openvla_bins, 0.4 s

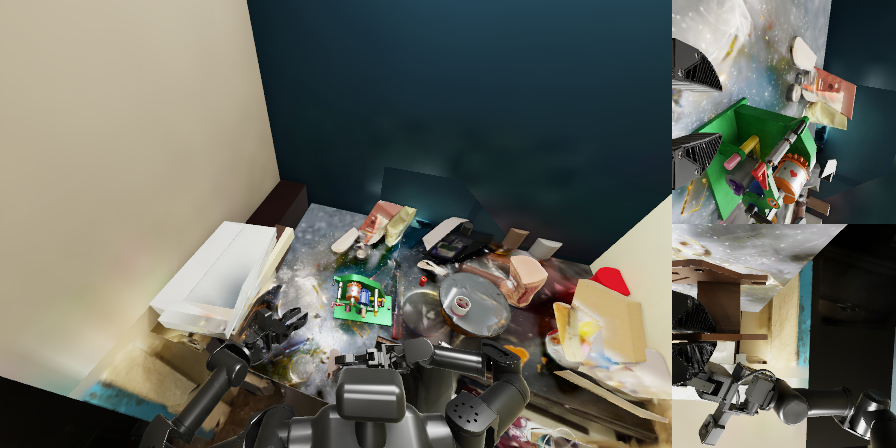R 7 525 1012, -100 5 1, -4 -66 -75, 6. L -142 374 1104, 64 -27 72, 77 27 -58, 37. Camera 1192, 0 -70 -71

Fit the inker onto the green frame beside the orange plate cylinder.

125 64 112 180 135 101 0 128 128 128 128 128 128 89
